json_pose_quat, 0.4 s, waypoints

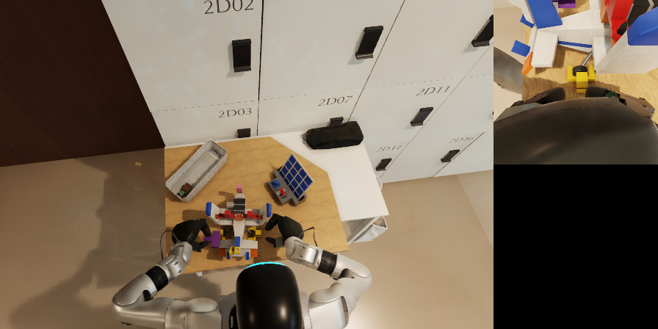R 262 -48 65, 7 75 -65, 100 -10 0, 22, tips -29 69 130, -28 97 125, -56 43 54. L 255 153 79, -3 -50 -86, 99 -10 2, 13, tips 6 75 128, 2 92 130, 43 42 58. Camera -32 39 1115, 47 -3 -88, -7 -100 0
{"right": {"position": [0.262, -0.048, 0.065], "rotation": [0.281, -0.675, -0.609, -0.308], "gripper": 0.022, "thumb": [-0.029, 0.069, 0.130], "index": [-0.028, 0.097, 0.125], "middle": [-0.056, 0.043, 0.054]}, "left": {"position": [0.255, 0.153, 0.079], "rotation": [0.181, 0.717, 0.646, -0.188], "gripper": 0.013, "thumb": [0.006, 0.075, 0.128], "index": [0.002, 0.092, 0.130], "middle": [0.043, 0.042, 0.058]}}

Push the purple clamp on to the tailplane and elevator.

{"right": {"gripper": 0.028, "thumb": [-0.029, 0.069, 0.129]}, "left": {"position": [0.254, 0.148, 0.078], "rotation": [0.178, 0.718, 0.646, -0.188], "gripper": 0.000}}
